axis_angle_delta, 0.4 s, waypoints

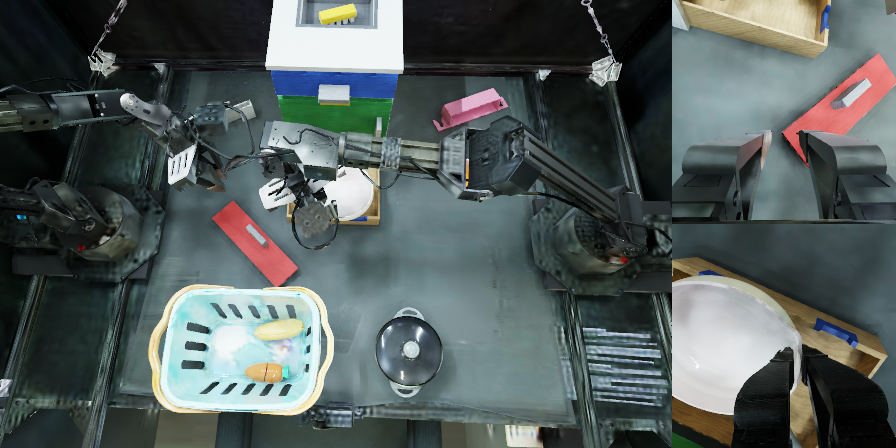R 54 53 65, -5 -25 -97, -39 90 -21, 4. L 90 240 79, -17 -52 -84, -95 -13 27, 21. Camera -244 3 777, 34 2 -94, 3 -100 -1

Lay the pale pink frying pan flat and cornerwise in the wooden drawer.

right position: 0.5 0.0 0.8; rotation: 0.73 0.02 -0.68 0.9; gripper: 0.0
left position: 0.0 0.0 0.0; rotation: 0.13 0.45 0.88 0.1; gripper: 2.1
